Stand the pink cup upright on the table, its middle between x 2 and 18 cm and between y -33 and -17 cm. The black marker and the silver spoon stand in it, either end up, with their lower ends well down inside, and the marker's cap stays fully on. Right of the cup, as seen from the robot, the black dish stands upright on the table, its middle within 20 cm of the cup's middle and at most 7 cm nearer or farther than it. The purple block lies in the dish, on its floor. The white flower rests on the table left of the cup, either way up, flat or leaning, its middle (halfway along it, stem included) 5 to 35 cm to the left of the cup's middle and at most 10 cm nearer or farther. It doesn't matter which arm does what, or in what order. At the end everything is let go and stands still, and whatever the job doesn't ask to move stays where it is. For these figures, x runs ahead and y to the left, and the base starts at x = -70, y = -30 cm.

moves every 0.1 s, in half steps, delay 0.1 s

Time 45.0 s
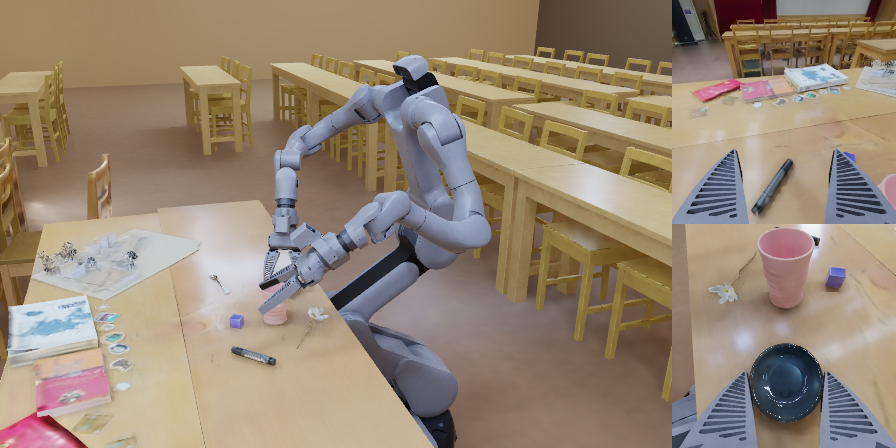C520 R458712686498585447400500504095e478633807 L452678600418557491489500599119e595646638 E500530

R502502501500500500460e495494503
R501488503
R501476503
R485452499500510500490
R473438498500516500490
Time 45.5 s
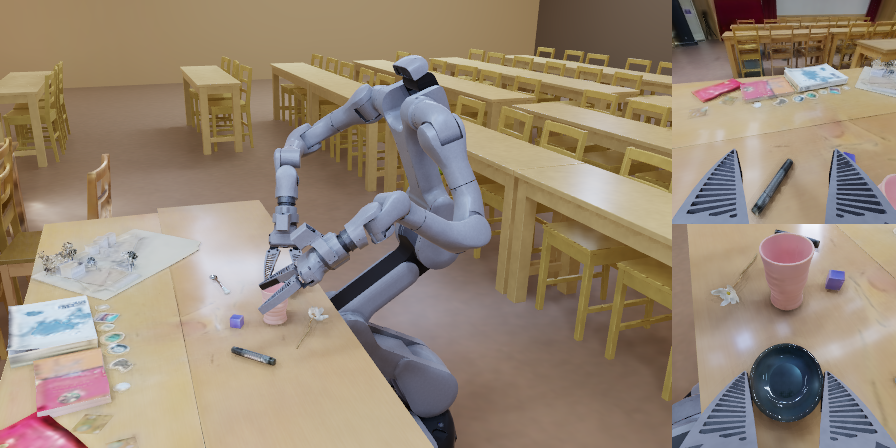C520 R456707686496585447400500508095e477633806 L452678600418557491489500599119e595646638 E500530

R448468498500528500490e491500482
R422500496500540500490e497508476
R430516494500532500490
R466524493498518499490
R496518494499508497490
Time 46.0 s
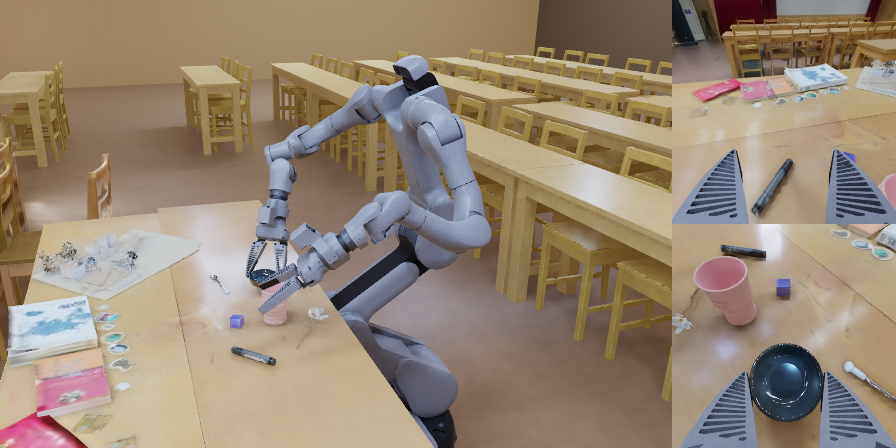C520 R443706686483585450405499531095e476634802 L452678600418557491489500599119e595646638 E500530

R501506496
R501498496e493492502
Re494492504
R496496499
R496498499
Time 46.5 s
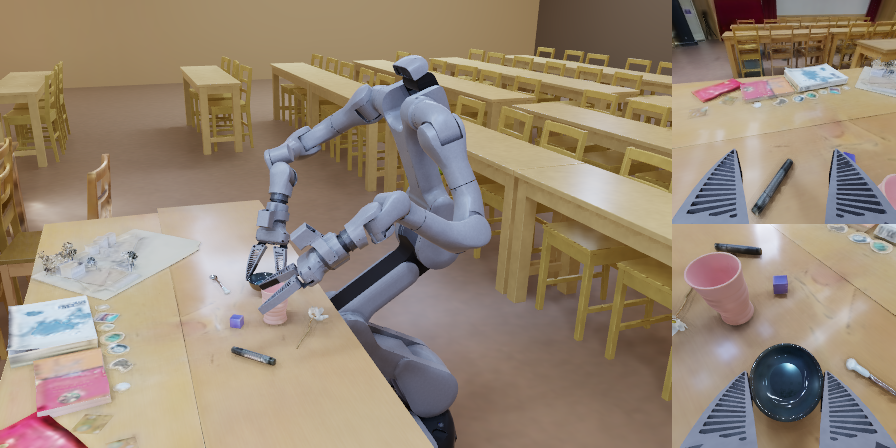C520 R443707685483585450405500532095e477634802 L452678600418557491489500599119e595646638 E500530

R499498497
hold
hold
hold
hold
